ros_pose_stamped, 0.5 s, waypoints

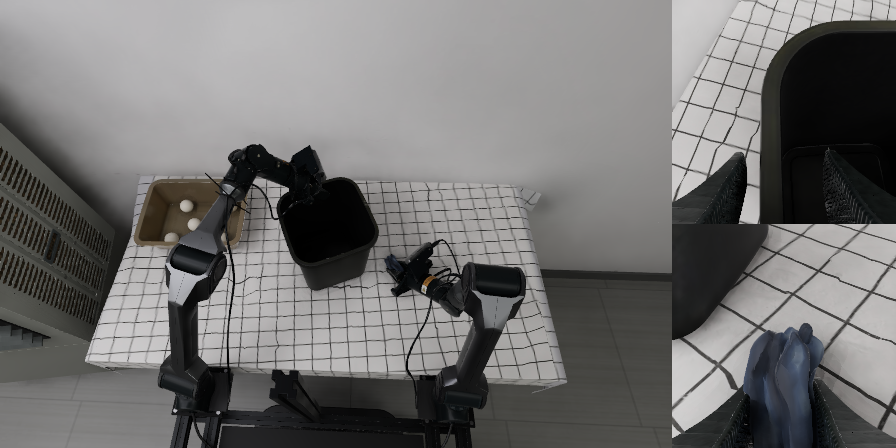R 337 -188 13, 60 57 -56, 69 -73 -1, 27. L 466 22 215, 17 -67 -73, -94 -34 9, 41. Camera -103 -43 1026, 50 3 -87, 4 -100 -1
right_pose: {position: {x: 0.3368, y: -0.1882, z: 0.0131}, orientation: {x: -0.822, y: -0.323, z: -0.435, w: 0.178}}
right_gripper: {position: 0.0267}
left_pose: {position: {x: 0.4660, y: 0.0224, z: 0.2154}, orientation: {x: 0.769, y: -0.520, z: 0.278, w: 0.245}}
left_gripper: {position: 0.0408}

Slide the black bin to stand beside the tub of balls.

right_pose: {position: {x: 0.3369, y: -0.1883, z: 0.0131}, orientation: {x: -0.821, y: -0.324, z: -0.435, w: 0.177}}
right_gripper: {position: 0.0000}
left_pose: {position: {x: 0.4506, y: 0.0488, z: 0.2620}, orientation: {x: 0.830, y: -0.379, z: 0.350, w: 0.211}}
left_gripper: {position: 0.0417}
